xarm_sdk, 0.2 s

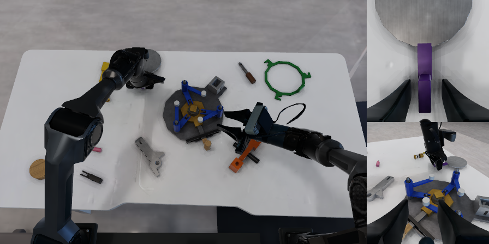R 315 -97 141, 41 85 -35, 90 -44 0, 34. L 500 162 18, 27 -1 -96, -4 -100 0, 37. Camera 2 1 852, 40 2 -92, 2 -100 -1
right.set_servo_cartesian([314.9, -97.0, 141.5, -179.8, -69.8, 64.0])
right.set_gripper_position(291)
left.set_servo_cartesian([499.7, 162.1, 18.3, 179.8, -15.5, -2.1])
left.set_gripper_position(315)

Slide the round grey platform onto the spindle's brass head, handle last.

right.set_servo_cartesian([315.0, -97.0, 141.5, -179.7, -69.8, 63.9])
right.set_gripper_position(295)
left.set_servo_cartesian([499.4, 162.1, 18.2, 179.8, -15.5, -2.1])
left.set_gripper_position(0)
